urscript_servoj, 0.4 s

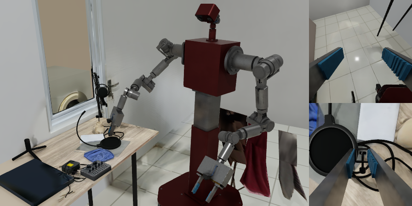R joints 127 -64 34 75 24 -70 -116, 438 -425 50, 37 -14 -92, -36 -93 -1, 24. L joints -76 -88 106 -100 20 43 -22, 449 378 51, 72 2 -70, -2 -100 -4, 74. Torso joints 222. Base. Camera 1251 1016 855, -60 -72 -34, -77 64 0
servoj([2.2196, -1.1102, 0.5923, 1.3125, 0.4236, -1.2295, -2.0255]) # right
rq_move(174) # right
servoj([-1.3307, -1.5407, 1.8464, -1.7501, 0.3499, 0.7568, -0.3859]) # left
rq_move(0) # left
set_torso([0.222])
set_base([0.000, 0.000, 0.0000])

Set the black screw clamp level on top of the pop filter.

servoj([2.3328, -1.2284, 0.5100, 1.2513, 0.4385, -1.2349, -2.1210]) # right
rq_move(255) # right
set_base([0.000, 0.000, 0.0052])
